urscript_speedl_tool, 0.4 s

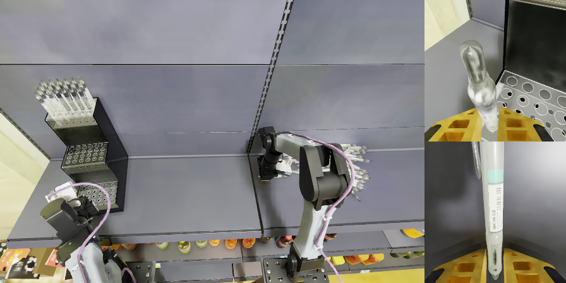R 242 793 445, 0 100 -1, 3 -1 -100, 9. L -437 688 284, -51 47 72, 82 0 58, 10. Camera 805, 2 78 62, 100 -3 0

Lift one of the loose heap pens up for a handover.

speedl(in_tool([0.000, 0.000, 0.000, 0.00, 0.00, 0.00]), a=5) # right
rq_move(255) # right
speedl(in_tool([-0.011, 0.002, 0.006, 0.00, 0.00, 0.00]), a=5) # left
rq_move(255) # left
